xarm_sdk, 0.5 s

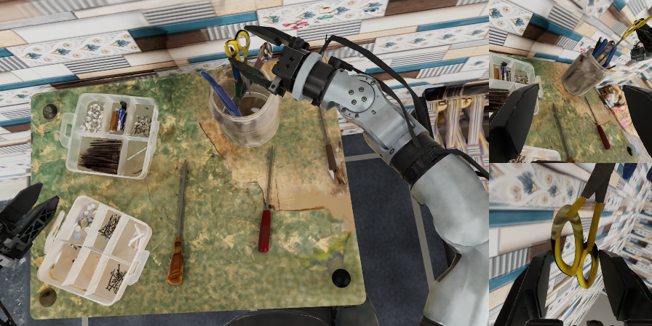R 446 30 300, 58 81 -9, -80 55 -22, 41. L 279 347 232, 76 -63 -16, -43 -67 60, 72. Camera 148 -9 848, 24 9 -97, -7 -99 -11
right.set_servo_cartesian([446.4, 30.3, 300.2, -111.4, 76.4, -56.5])
right.set_gripper_position(426)
left.set_servo_cartesian([279.1, 347.4, 232.3, 104.8, -51.7, 38.7])
left.set_gripper_position(750)

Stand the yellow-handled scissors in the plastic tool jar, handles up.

right.set_servo_cartesian([424.8, 32.0, 235.8, -92.9, 76.3, -36.1])
right.set_gripper_position(0)
left.set_servo_cartesian([279.1, 347.3, 232.4, 104.8, -51.7, 38.6])
left.set_gripper_position(749)
